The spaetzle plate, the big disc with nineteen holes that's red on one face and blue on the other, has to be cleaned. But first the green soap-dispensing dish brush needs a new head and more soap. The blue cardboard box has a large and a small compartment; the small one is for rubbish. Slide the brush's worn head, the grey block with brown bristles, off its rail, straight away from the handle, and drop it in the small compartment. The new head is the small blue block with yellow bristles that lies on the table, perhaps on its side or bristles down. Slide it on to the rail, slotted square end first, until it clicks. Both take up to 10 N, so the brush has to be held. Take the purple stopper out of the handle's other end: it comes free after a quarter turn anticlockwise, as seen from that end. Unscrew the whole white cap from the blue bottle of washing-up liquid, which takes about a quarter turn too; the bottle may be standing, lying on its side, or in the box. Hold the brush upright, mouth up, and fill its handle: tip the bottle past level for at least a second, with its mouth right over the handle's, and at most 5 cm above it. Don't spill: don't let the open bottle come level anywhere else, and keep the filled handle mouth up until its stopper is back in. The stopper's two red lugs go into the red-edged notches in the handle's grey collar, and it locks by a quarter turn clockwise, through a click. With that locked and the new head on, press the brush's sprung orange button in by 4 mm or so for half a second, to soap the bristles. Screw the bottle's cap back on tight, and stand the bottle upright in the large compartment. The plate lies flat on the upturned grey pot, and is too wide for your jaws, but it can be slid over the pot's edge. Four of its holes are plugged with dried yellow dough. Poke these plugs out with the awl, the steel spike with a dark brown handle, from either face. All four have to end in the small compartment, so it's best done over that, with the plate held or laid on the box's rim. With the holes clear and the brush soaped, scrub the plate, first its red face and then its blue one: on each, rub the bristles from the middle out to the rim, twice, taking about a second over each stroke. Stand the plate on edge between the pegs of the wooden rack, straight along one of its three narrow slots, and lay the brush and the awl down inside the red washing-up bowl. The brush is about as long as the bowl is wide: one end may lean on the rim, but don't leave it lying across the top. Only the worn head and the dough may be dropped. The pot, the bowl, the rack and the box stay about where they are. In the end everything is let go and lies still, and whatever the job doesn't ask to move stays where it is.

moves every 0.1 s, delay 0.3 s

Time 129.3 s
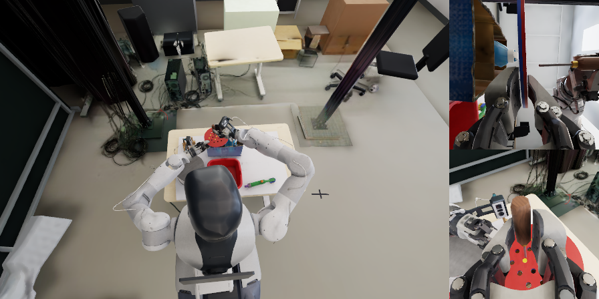C561 R480744422410520539540504591018e587705341 L477772416578500563496400505006e384760312

R501510500499502502490
R501512498
R501509498
R501509499
R501512499
R501514499
R502516499
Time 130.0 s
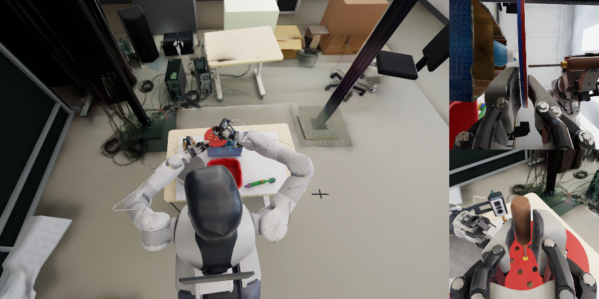C561 R481747422410519540542505591018e587707342 L477771416578500563496400505006e384760312

R501509500e503508501
R501503500e503506500
R500485502
R499472502
R502474513
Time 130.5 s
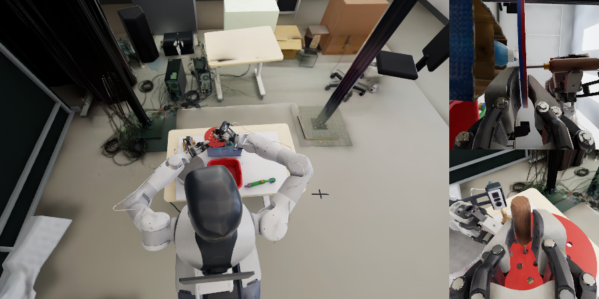C561 R481754421410519540542505591018e587710343 L477772416578500563497400505006e384760312

R506487524
R506500519e496510505
R503505507e501510502
R500507500
R501510500
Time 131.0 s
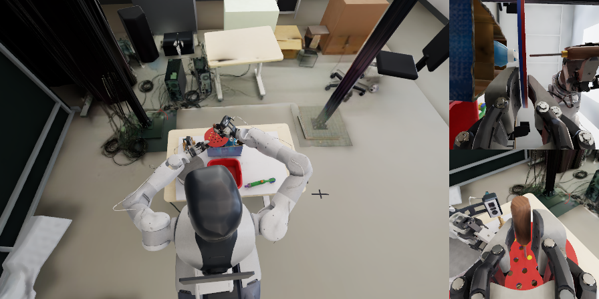C561 R482747427410519540541505591018e586709343 L477772416578500563497400505006e384760312

R502513500
R502514500
R502508501
R501503501
R500486502
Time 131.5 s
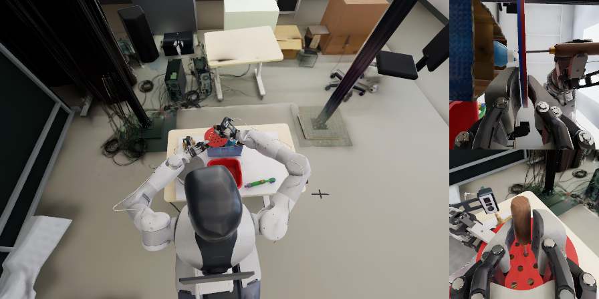C561 R482751427410519540541505591018e586712344 L477772416578500563497400505006e384760312

R499474502
R484476506
R470488509e482506511
R466498508e478511514
R482501505
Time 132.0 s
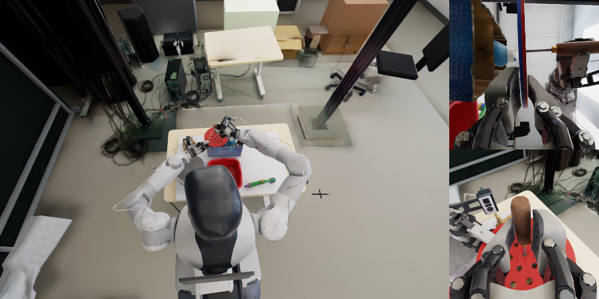C561 R482749428411519540542506591018e586712344 L477772416578500563496400505006e384760312

R495503502
R501508501
R501511500
R502514500
R502515500
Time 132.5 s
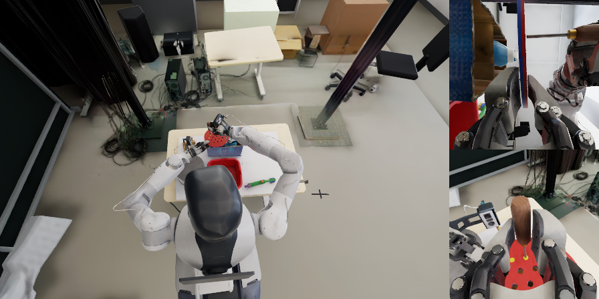C561 R472748430410519540542505591018e580714348 L477772416578500563496400505006e384760312

R501508501
R501503501
R500486501
R499474502
R495474490
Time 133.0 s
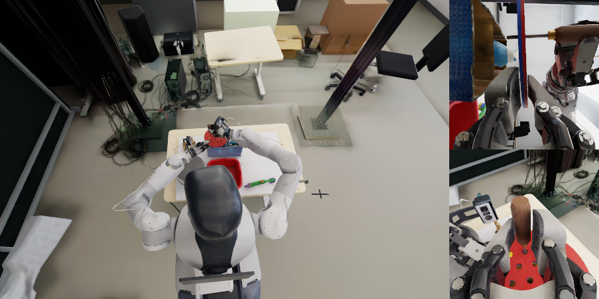C561 R473754430410519540542505591018e580716349 L477772416578500563496400505006e384760312

R492484478e514500493
R494497481e511506496
R497501492
R501508499
R501511499
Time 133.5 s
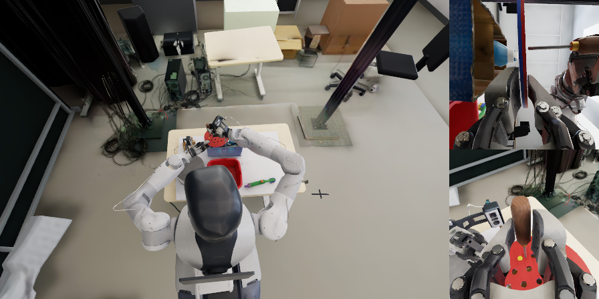C561 R471748427411520541542505590018e582714347 L477772416578500563496400505006e384760312

R501514499
R502518498
R501510499
R500503500
R499486501
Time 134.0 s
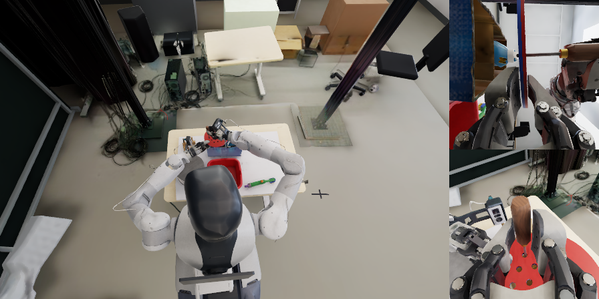C561 R471751425410519540542505591018e583717347 L477772416578500563496400505006e384760312

R499474502
R498467502
R498471501e504497498
R499483500e503501499
R500491501
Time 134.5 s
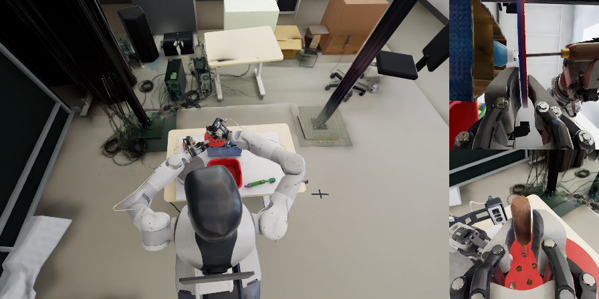C561 R471749425411520540542506591018e583716347 L477771416578500563496400505006e384760312

hold
hold
R510498494504498495490 L498501490501505503494
R519497488508495489490 L495502479502510505494
R531497479512490481490 L489505463506515511494
R537499473514487475490 L489506451511519516494
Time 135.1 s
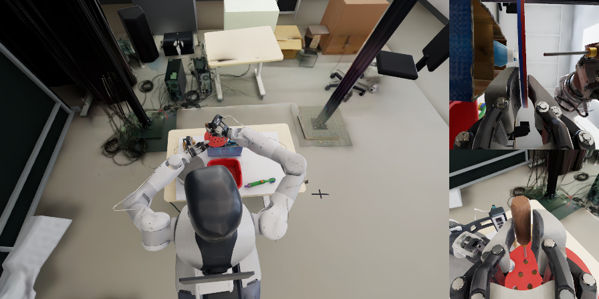C561 R471744425410520540541504591018e584714346 L477771415579500561497400504006e383759311

R538504471514486473490 L490503454517517519494
R535509468513485473490e519490482 L493499461521514520494
R532518465511483473490e515495486 L495492470522509521494
R527521465510483475490 L495486477522505521494e484483484
R523527464509481474490 L496484485517502516494e489488487
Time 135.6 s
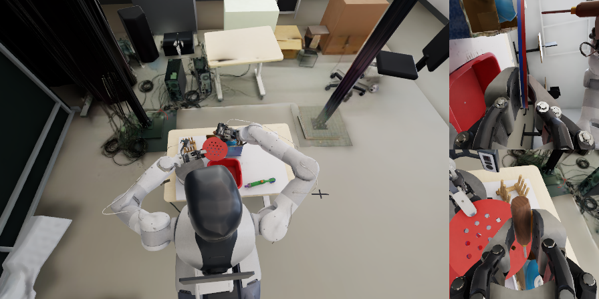C561 R487747412417549528516473595018e592706338 L472773396591512539520404482006e374752306

R522533463508480474490 L497486492511501510494
R519538463507479474490 L498494497505500505494
R516541462506478475490 L499497500
R512542463506477476490
R511544463506476476490
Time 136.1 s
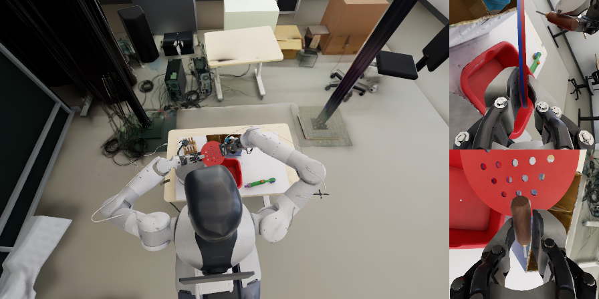C561 R500762394442580514468461586018e595703334 L470768387589526538543422453006e368744301

R509545463505475477490
R508544464504475477490
R508541467504474479490e463479512
R510538469505472479490
R509540479505480484490
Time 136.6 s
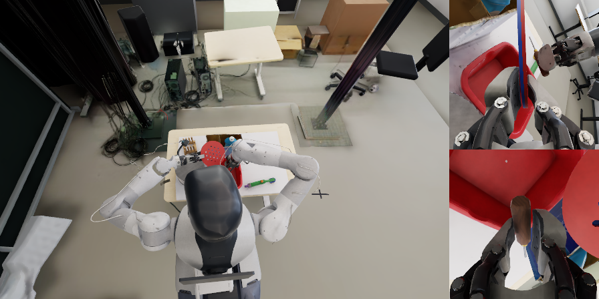C561 R506784377478597507422478559018e588701338 L470768387589526538543423453006e367744301

R505545484503487490490
R504549491500494496490e476512515
R502550494e477514514
R505540499
R504531498
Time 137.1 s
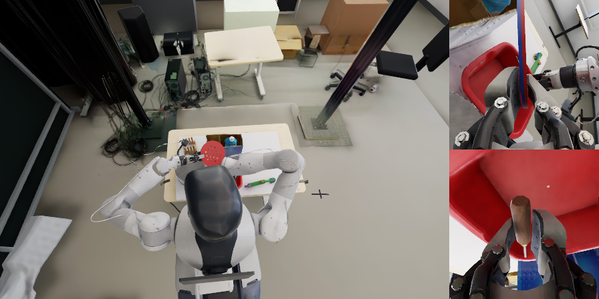C561 R509805366500599512404497527018e573698346 L470768388589526538543423453006e367744301

R501519499e484502504
R501513500e482495502
R502505502
R502501503
R500499502
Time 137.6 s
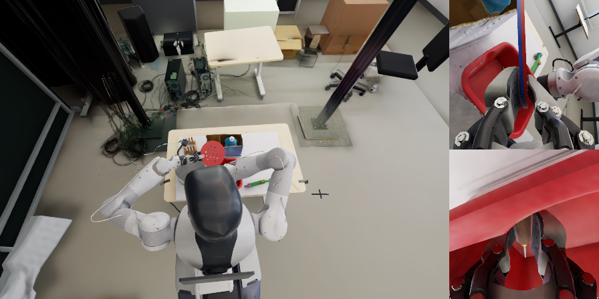C561 R509821365500599510404498527018e565703350 L470768388589526538543423453006e367744301

hold
hold
hold
hold
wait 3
R500500500500500500519
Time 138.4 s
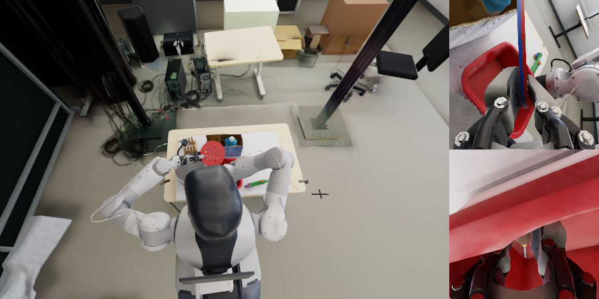C561 R509822365501599510404498527018e563702350 L470768388589526538543423453006e367744301

R500500500500500500519
R500500500500500500516
hold
hold
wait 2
R500490500
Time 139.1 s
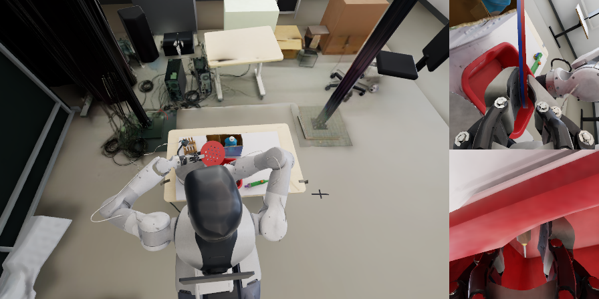C561 R509822365501599511404498527035e563702350 L470768388589526538543423453006e367744301

R500480500
R499464500
R498454499e503461479
R508450501499506502500e512457472
R521451502498512503500
R538465501497522504500
R548478498496529504500e539481466
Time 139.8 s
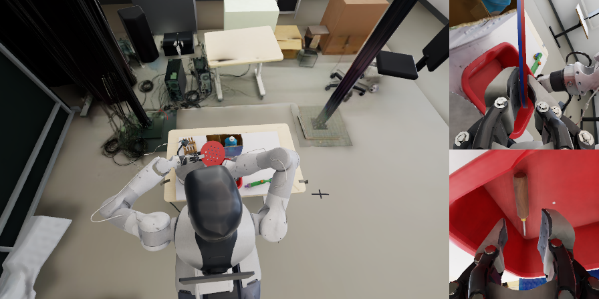C561 R510807365501600509404498529035e566692344 L470768388589526538543423453006e367744301

R556494496495531503518e534487469
R558502496496531502518
R558512494496532501512
R557517495497532500500
R555521497497530499500
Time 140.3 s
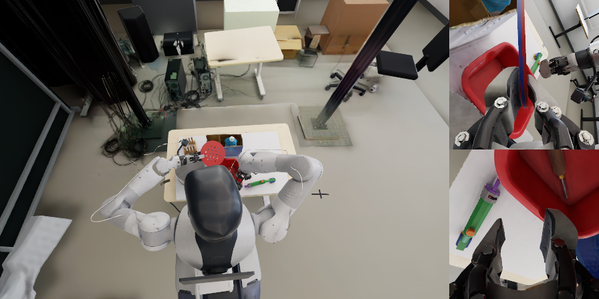C561 R531795364496600502426496567047e582681329 L470768388589526538543423453006e367744301

R551523499497529499500
R539518502499522499500
R528513503499515499500
R513507502500507500500
R505503501
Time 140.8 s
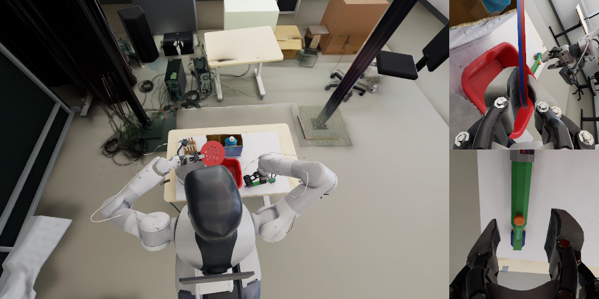C561 R557804363496600499471499596054e593684321 L470768388589526538543423453006e367744301

R500501498
R499501498
hold
hold
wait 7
R500509500499500501500
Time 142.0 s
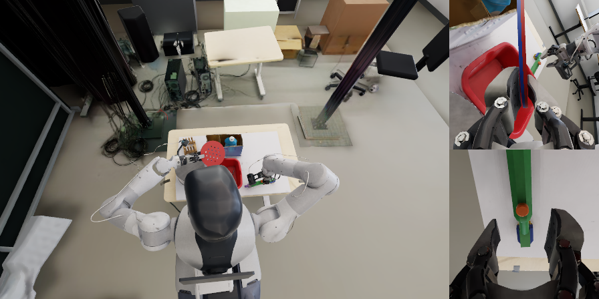C561 R562807363497600500480500598054e595685320 L470768388589526538543423453006e367744301

R499518500
R500524500499499501500
R499526499
R499523499
R499520499
R500511501500500500460e503511505
R500504500499500500460e504506500
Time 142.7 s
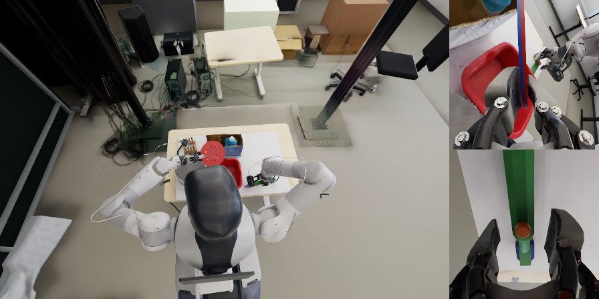C561 R561816363495600499479500598054e596691326 L470768388589526538543423453006e367744301

R500500502500500501460
R501499502500500500473
R501499501500501500473
R501499501500501500473
hold
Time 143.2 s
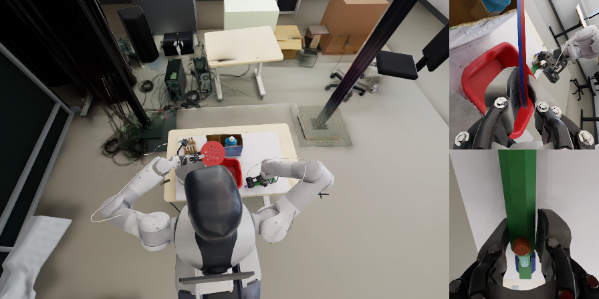C561 R561820363495600498479501598028e597695328 L470768388589526538543423453006e367744301

hold
R501488502
R502476502
R509460512503506502490
R517449520505512503490
R506443531508521508490
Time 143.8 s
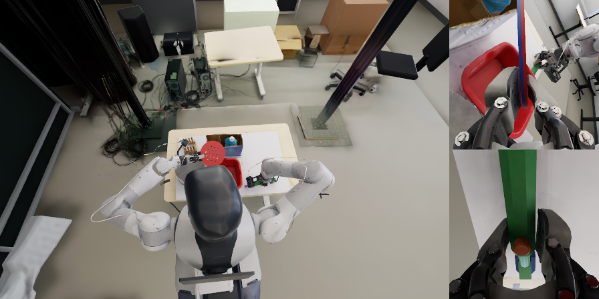C561 R561817363495600497479501598028e597693325 L470768388589526538543423453006e367744301

R493442536510527512490
R474448535510527515490e504489476
R461455531509526516490e502494485
R449460527507524518490
R445464524506523519490
